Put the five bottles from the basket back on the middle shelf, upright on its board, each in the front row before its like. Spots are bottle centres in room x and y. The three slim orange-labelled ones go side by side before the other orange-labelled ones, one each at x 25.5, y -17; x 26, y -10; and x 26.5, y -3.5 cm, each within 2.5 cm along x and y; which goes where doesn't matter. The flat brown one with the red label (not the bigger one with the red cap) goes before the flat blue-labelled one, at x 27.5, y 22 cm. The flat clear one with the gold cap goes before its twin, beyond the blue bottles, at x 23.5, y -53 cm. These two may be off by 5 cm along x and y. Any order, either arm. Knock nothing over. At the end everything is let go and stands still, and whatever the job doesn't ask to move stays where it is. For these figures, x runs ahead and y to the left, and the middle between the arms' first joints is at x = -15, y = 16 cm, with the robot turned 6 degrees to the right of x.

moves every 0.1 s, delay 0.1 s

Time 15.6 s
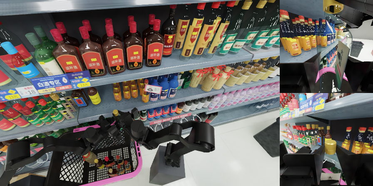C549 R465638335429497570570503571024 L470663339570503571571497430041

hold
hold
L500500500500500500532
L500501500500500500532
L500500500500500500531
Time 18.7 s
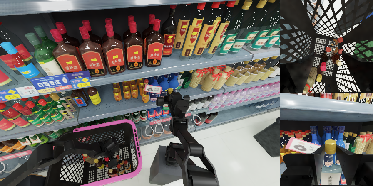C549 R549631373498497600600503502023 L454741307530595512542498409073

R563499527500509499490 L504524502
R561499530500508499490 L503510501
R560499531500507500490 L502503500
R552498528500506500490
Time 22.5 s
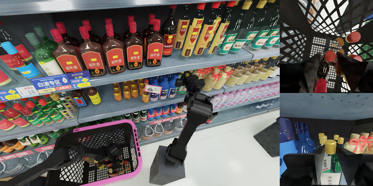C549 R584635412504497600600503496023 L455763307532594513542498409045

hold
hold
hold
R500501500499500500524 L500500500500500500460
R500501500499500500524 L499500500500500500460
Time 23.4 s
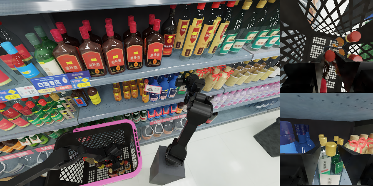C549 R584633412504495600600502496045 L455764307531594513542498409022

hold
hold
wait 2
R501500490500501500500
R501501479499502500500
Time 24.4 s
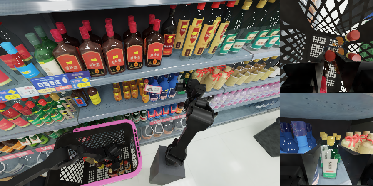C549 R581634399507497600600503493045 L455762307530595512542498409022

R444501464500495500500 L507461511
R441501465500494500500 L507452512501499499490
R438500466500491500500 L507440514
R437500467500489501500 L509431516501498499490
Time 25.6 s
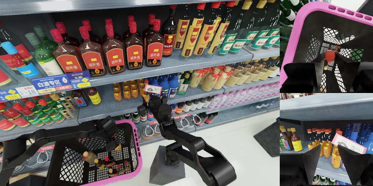C549 R506634362453497588588503547045 L455692321530594515549498413022

R440500460500479501500 L479430507501496500490
R442501457500480501500 L477430506501496500490
R443504456500481501500 L477430506501497499490
R443507456500481500500 L477431506500497499490
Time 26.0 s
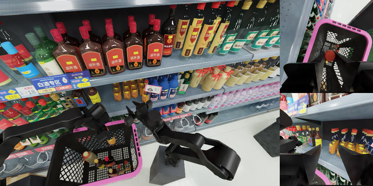C549 R482635346430497571571503570045 L447665324529594516553498415022

R444508456500483500500 L479438506501497499490
R445510456500485500500 L481444504501497499490
R451510460500488501500 L487461502
R457508466500490501500 L492473502
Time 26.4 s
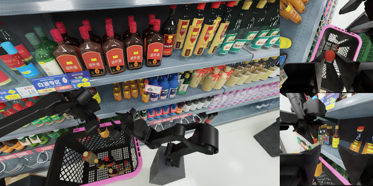C549 R460639328416498553553503585045 L440642327529594518557498418022

R470505477500494501500 L497488501
R481503485500496501500 L500495501
R492502494 L500498501
R497500498
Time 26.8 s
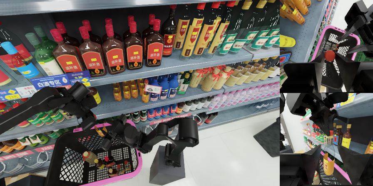C549 R449641319411497546546503589045 L438638327529594518557498418022

L501497500
L501497500
L500498500
hold
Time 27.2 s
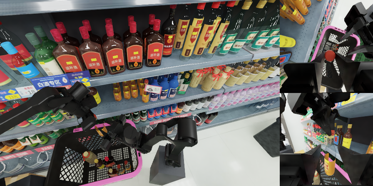C549 R449642319411497546546503589045 L439638327529594518557498418022

hold
hold
hold
R491500506
R483499511
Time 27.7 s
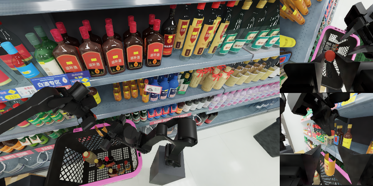C549 R449641319411497546546503589045 L439637327530594518557498418022

R476498514
R474499515
R479499513
R485499509
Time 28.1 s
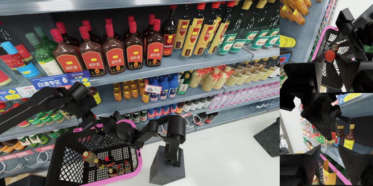C549 R440641325411497546546503589045 L439637327530594518557498418022

R493500504
R497500501
hold
hold
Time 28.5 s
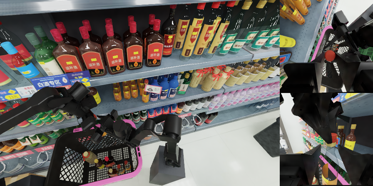C549 R437641326411497546546503589045 L439637327530594518557498418022

hold
hold
R500500500500500500460
R500500500500500500460
R500500500500501500469
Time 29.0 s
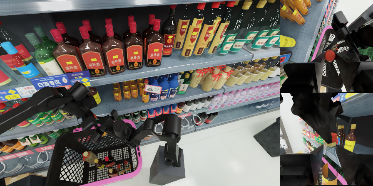C549 R437641326411497546546503589027 L439637327530594518557498418022

R500500499500500500478
R500500499500500500479
R500500500500500500479
hold
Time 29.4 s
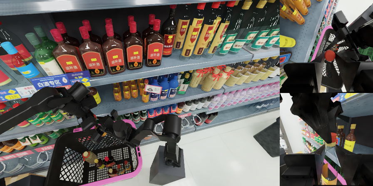C549 R437641326412497547547503588022 L439637327530594518557498418022

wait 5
L500499500500500500525
L500500500500499501525
L500500501500499500524
R500498500
R500496501 L499503500
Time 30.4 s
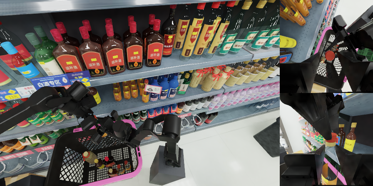C549 R437643326411499546546503589022 L439636327530593519557498418047

R500497501
hold
hold
hold
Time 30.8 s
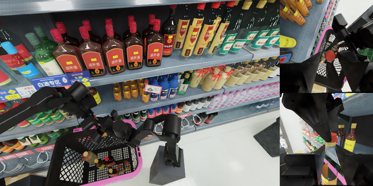C549 R437642326411498546546503589022 L439637327530594519557498418046

hold
L498492499
L497484497502500499500
R508497504500502500490 L497485495503502497500
R516494508501504501490 L497493494502504497500
R530491516501508501490 L500514491501508499500
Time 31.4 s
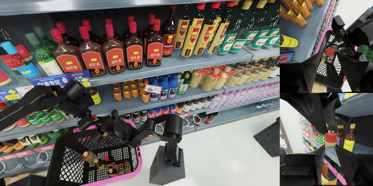C549 R439641327412498547547503588022 L438633326532593520556499417046

R540490521500510500490 L502530487500511500500
R550489527500512499490 L504548483500515501500
R555488530500514499490 L505557481500517501500
R555490534500517500490 L505562480500518500500
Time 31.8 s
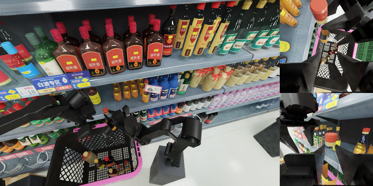C549 R455636336420497560560503580022 L438646321535593515542498409046

R553491536499519500490 L505563480499519499500
R551494541499522500490 L505563480500519499500
R549496544500525500490 L505563479500519499500
R541499540500524500490 L505564479500518499500
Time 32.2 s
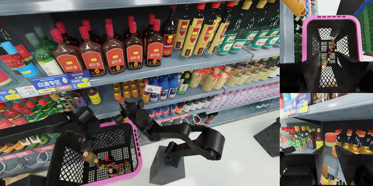C549 R476633352439497579579503561022 L440671313539592504517497402046

R534499535500522500490 L505564479500518498500
R523500524499515500490 L506563480501518498500
R515500516500509500490 L506564481500518498500
R506500508500504500490 L507564483500516498500
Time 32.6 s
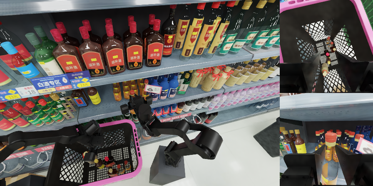C549 R488632364462497593592503538022 L441697304541591494492497400046

R502501503 L508564483500514498500
L510564485501513498500
L512564486500512498500
L515563490500508498500
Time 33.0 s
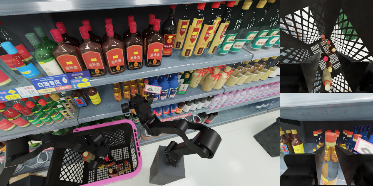C549 R489632365464497593593503536022 L444722297541590485473497404046

L517562492500506499500
L517554495501504499500
L514547496500503500500
L510532497
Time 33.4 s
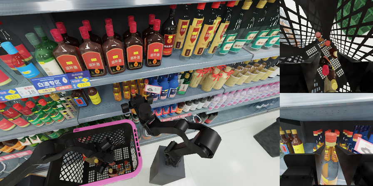C549 R489632365464497593593503536022 L450746294541589482465497406046

L507519499500501500500
L503508500
L502502501
hold
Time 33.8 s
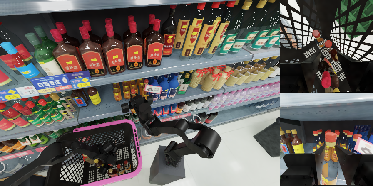C549 R489632365464497593593503536022 L452753294541589481464497407046

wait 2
R501500511500502500490 L506506498500503499500
R502501521500504500490 L513513496500506498500
R504501530500507500490 L515515495500506498500
R504502534500507500490 L514515495500504499500
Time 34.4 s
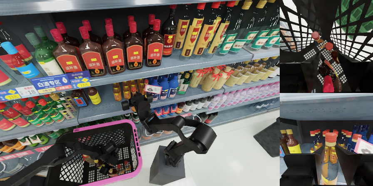C549 R490633371468497595595503532022 L455757293541589480460498408046

R505502534500507500490 L513514494
R505502532500506500490 L513514495
R503504521500504500490 L509510496
R502506511 L506507498
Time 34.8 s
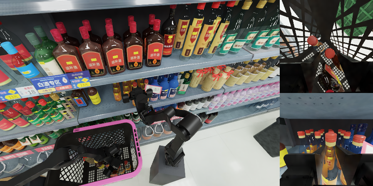C549 R491634383476498597597502524022 L460762291541589478457498410046

R500507503 L503503499
R500507501 L502500500
R500504500
R500503500
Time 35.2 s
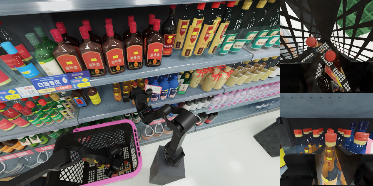C549 R491636385477497597597503523022 L461764290541589478457498410046

hold
hold
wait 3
R500500500500501500519 L500500500499500500460
R500501500500501500519 L500500500500500500460
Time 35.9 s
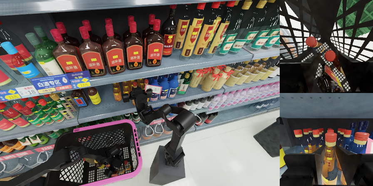C549 R491636385477497597597503523022 L461764290541589478457498410039

R501501500500500500518 L500500500500500500469
L499501499500500500479
L500500500500500500479
L500500499500500500479
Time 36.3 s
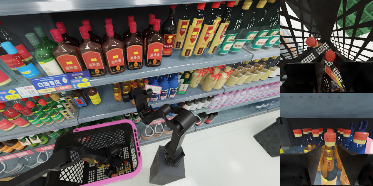C549 R492637385477497597597503523040 L461764290541589478457498410022

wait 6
L499494503
L499486505
L498479507
L500473510
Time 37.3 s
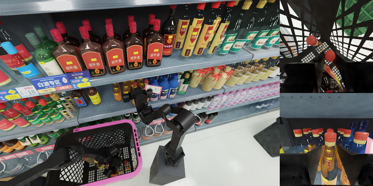C549 R491637385477497597597503523040 L459761291540589478458497409022

L498461511500498499490
L497450513500495499490
L496438515500494499490
L496431516500493499490
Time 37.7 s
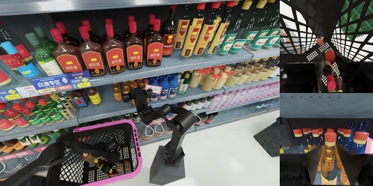C549 R491637385477497597597503523040 L458745295541589480461497408022

L494429516500493499490
L494429516500492499490
R502500492 L494430516500492499490
R505500483 L495429517500491499490
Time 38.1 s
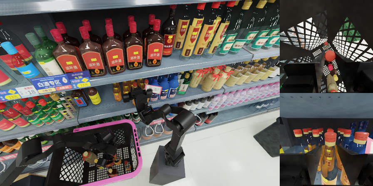C549 R492636385477497597597503523040 L456718302543589484471497404022

R505500470500496500500 L494429518500489500490
R504500462499493500500 L493429520500488499490
R492501452499486499500 L494430521501486499490
R480501447500480499500 L493430522501485499490
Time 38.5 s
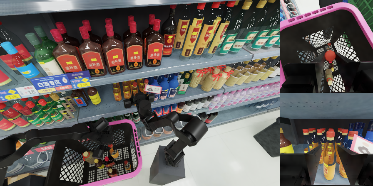C549 R493636372470497595595503530040 L454691309545589491486497401022

R472501444501476500500 L493429524500483499490
R469502444500475500500 L492430525500481499490
R465504445500475500500 L492430527500479498490
R463506447500476499500 L491432527500478498490
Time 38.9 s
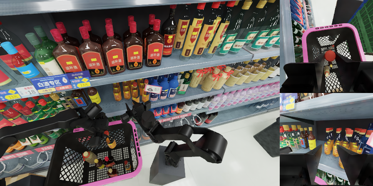C549 R482636350442497581581503558040 L452664319546589503511497401022

R460507450500478500500 L492438525500480498490
R459509452500480500500 L492444522500481499490
R463509459500484500500 L495461516500487499490
R468509466500487500500 L497474510501492499490
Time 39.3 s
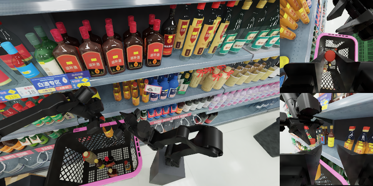C549 R466639330420497560560503580040 L449642329544588515537497407022

R478506478500492500500 L499489504500497500490
R486503485500495500500 L500495502
R493501494 L500497501
R497500498 L501498500
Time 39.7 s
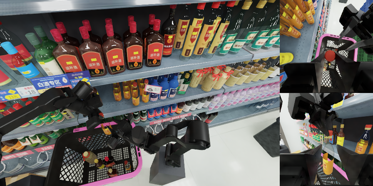C549 R459641321414497551551503586040 L448638330542589517542497409022

L501496500
L501497500
L500497501
hold
hold
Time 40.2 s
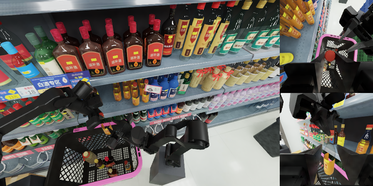C549 R458642321414497551551503586040 L448638330543589517542498409022

hold
hold
R494499504500500500506
R488500509500500500506
R483499512500500500505
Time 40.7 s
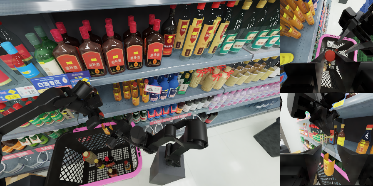C549 R457641322414497551551503586043 L448637330543589517542498409022

R481499512
R480498513
R480499513
R486499509
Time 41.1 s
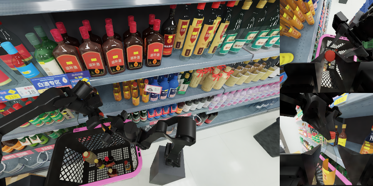C549 R449641327414497551551503586045 L448637330543589517542498409022

R491500506
R496501503
hold
hold
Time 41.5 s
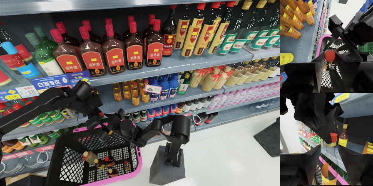C549 R446641329414498551551503586045 L448637330543589517542498409022

hold
hold
R500500499500500501460
R500500500501500500460
R501500501500500500469
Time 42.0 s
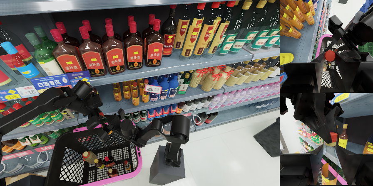C549 R446641329414497551551503586027 L448637330543589517542497409022

R500500500500500500478
R500500499500500500478
R500500500500500500478
hold
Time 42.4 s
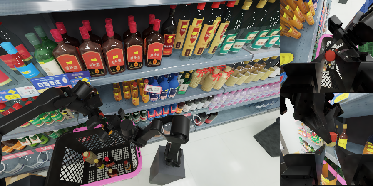C549 R446641329414497551551503586023 L448637330543589517542497409022

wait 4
L500500500501500500526
L500501500500500500526
L500501499500500500524
R500498500 L499502500
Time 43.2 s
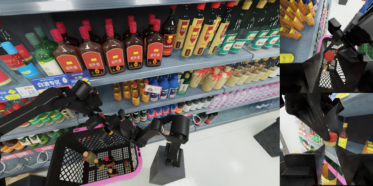C549 R446643329414499551551503586023 L449636330544588518542498409046

R500496500 L500503500
R500498500
hold
hold
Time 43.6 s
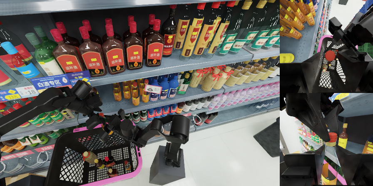C549 R446642329414498551551503586023 L449637331544588518542498409046

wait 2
L497492499501500499500
L494484497502500498500
R506495507501503501490 L493486494500497498500
R513492515501506501490 L492494492498495498500
